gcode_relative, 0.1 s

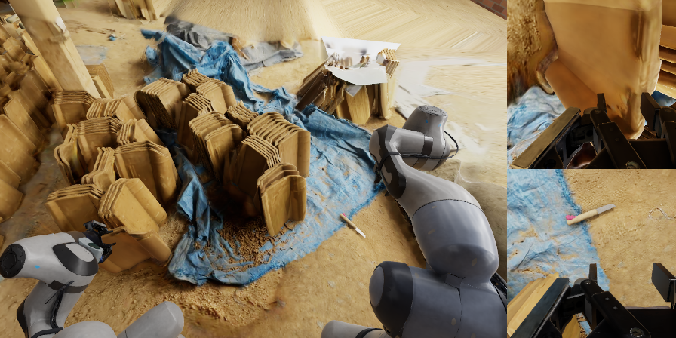R 508 -463 382, -1 0 -100, -94 -34 1, 60. L 297 513 318, 54 1 -84, 78 37 50, 41. Camera -52 -12 1113, 66 4 -75, 4 -100 -1

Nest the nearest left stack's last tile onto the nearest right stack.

T1 G91 G1 X0.0 Y0.0 Z0.0 A0.0 B0.0 C0.0 S60.3
T2 G91 G1 X-2.0 Y-0.5 Z4.2 A0.0 B0.0 C0.0 S40.4
